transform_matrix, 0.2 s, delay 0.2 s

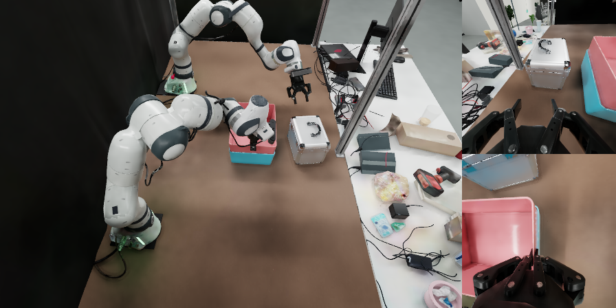R 473 -115 151, -2 13 -99, 0 -99 -13, 4. L 752 257 155, 26 -72 -64, -95 -30 -5, 70. Camera 431 -981 1180, -5 62 -78, 100 8 0
right matrix: 1.000 0.003 -0.017 0.473 0.005 -0.992 0.126 -0.115 -0.017 -0.127 -0.992 0.151; gripper: 0.004
left matrix: 0.161 -0.951 0.262 0.752 -0.626 -0.304 -0.718 0.257 0.763 -0.048 -0.644 0.155; gripper: 0.070

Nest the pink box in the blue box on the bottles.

right matrix: 1.000 0.004 -0.019 0.473 0.007 -0.992 0.123 -0.115 -0.018 -0.123 -0.992 0.148; gripper: 0.000
left matrix: 0.162 -0.951 0.262 0.752 -0.626 -0.304 -0.718 0.257 0.763 -0.048 -0.645 0.155
